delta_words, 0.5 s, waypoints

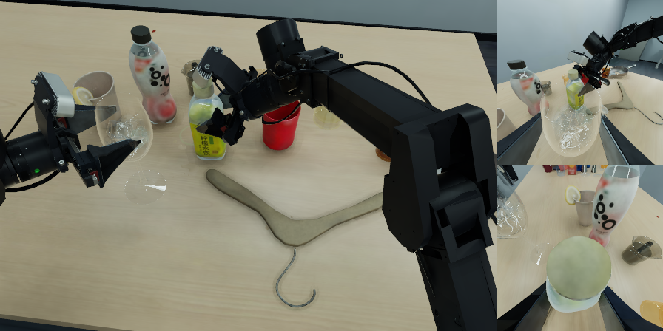R -71 515 508, -79 58 18, 24 3 97, 58. L -190 442 415, 80 14 58, 59 -2 -81, 77. Camera 607, 0 79 61, 100 0 0

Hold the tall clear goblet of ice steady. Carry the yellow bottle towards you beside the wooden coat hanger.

R left 4 up 30 away 1 tipaway 1 ccw 1 tipleft 1 close 40 L left 1 down 2 away 1 ccw 1 tipleft 1 close 10
